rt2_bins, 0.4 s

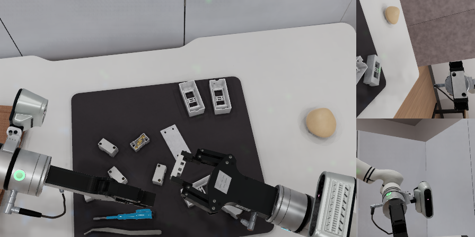R 286 0 242, 46 88 12, 89 -46 2, 36. L 255 66 229, -26 -90 -36, -25 -30 92, 34. Camera 92 34 789, 45 -6 -89, -13 -99 0

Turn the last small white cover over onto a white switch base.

0 126 122 137 141 123 122 254 134 129 146 113 140 141 120
